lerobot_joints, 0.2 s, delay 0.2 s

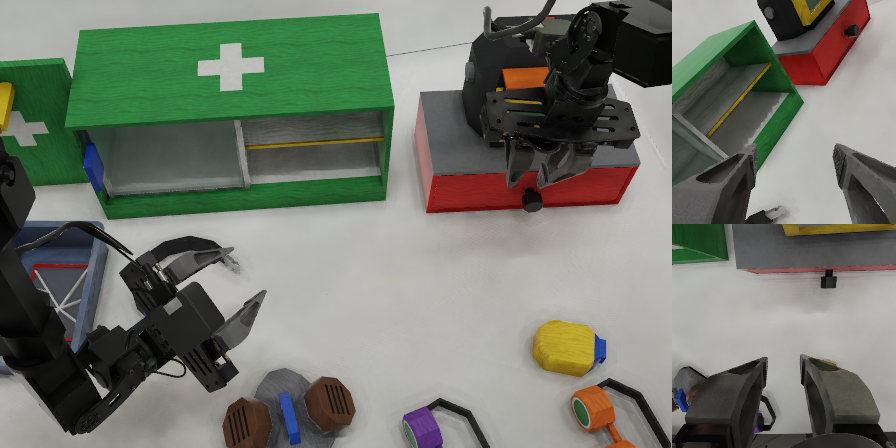R joints 14 6 19 6 61 13, 358 -183 194, 3 13 -99, -3 -99 -13, 29. L joints -7 19 74 35 -80 32, 281 132 156, 70 -68 -23, -68 -53 -51, 50. Camera -104 59 826, 55 -4 -83, -7 -100 0
{"right_j1.pos": 13.6, "right_j2.pos": 5.7, "right_j3.pos": 19.2, "right_j4.pos": 6.4, "right_j5.pos": 61.5, "right_j6.pos": 13.5, "right_grip.pos": 41, "left_j1.pos": -7.3, "left_j2.pos": 19.2, "left_j3.pos": 74.0, "left_j4.pos": 35.2, "left_j5.pos": -80.5, "left_j6.pos": 32.4, "left_grip.pos": 71}

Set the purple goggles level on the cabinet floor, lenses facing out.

{"right_j1.pos": 23.1, "right_j2.pos": 6.9, "right_j3.pos": 33.1, "right_j4.pos": 8.5, "right_j5.pos": 58.6, "right_j6.pos": 14.9, "right_grip.pos": 40, "left_j1.pos": -16.2, "left_j2.pos": 18.0, "left_j3.pos": 71.9, "left_j4.pos": 49.0, "left_j5.pos": -79.8, "left_j6.pos": 44.1, "left_grip.pos": 84}
